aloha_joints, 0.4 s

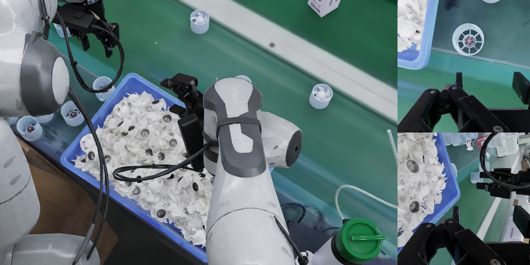R joints 70 32 -24 -101 109 138 -18, 454 349 224, 4 89 -45, 23 43 87, 68. L joints 39 30 -6 -101 1 114 22, 494 618 112, -21 -18 -96, -22 97 -14, 64. Camera 61 -18 1220, 33 24 -91, 59 -81 0
[0.678, 0.519, -0.110, -1.759, 0.017, 1.989, 0.381, 0.73, 1.226, 0.560, -0.424, -1.767, 1.895, 2.402, -0.307, 0.77]

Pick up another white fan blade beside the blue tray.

[0.748, 0.495, -0.090, -1.828, 0.060, 2.107, 0.600, 0.73, 1.260, 0.534, -0.421, -1.765, 1.831, 2.395, -0.442, 0.78]
